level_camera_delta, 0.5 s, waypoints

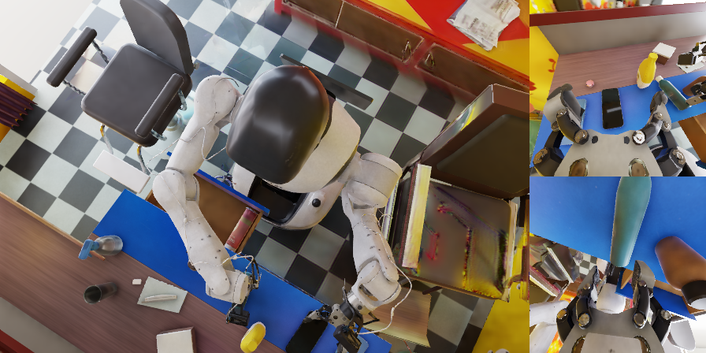R -61 1154 -134, 16 98 -8, -97 17 17, 60. L 160 1030 -284, -68 26 -69, -72 -1 70, 120. Camera 2112, 0 98 19, 100 0 0

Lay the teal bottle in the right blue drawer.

R483489467505520519496
